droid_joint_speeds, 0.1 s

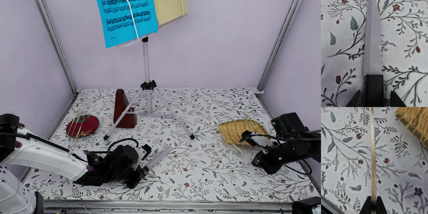R joints 13 54 34 -48 -11 -23, 190 -321 86, 32 27 -91, 62 -79 -2, 4. L joints -63 92 33 8 -12 -16, 191 98 24, 47 -45 -76, -69 -73 0, 37. Camera -177 8 663, 76 2 -65, 2 -100 -2

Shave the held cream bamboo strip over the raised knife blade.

[-0.07, 0.10, 0.01, 0.12, 0.09, 0.20, 1.00, 0.00, -0.17, 0.07, -0.24, -0.01, -0.04, 0.59]
